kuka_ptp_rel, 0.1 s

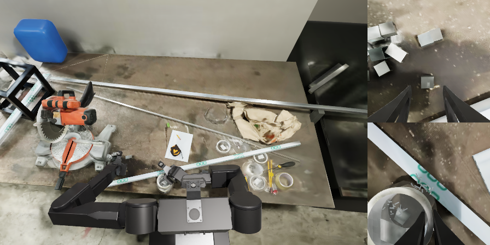R joints -38 6 89 -101 -34 -40 70, 292 127 64, 28 35 -90, 80 -61 1, 11. L joints 22 -72 -59 99 74 14 -32, 352 414 49, 42 -9 -90, -19 -98 1, 44. Camera -134 36 1385, 52 -1 -86, -3 -100 -1

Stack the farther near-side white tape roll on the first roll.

R: PTP_REL {A1 0.02, A2 -0.06, A3 0.02, A4 0.01, A5 0.05, A6 -0.04, A7 0.05}
R: GRIP(6.9)
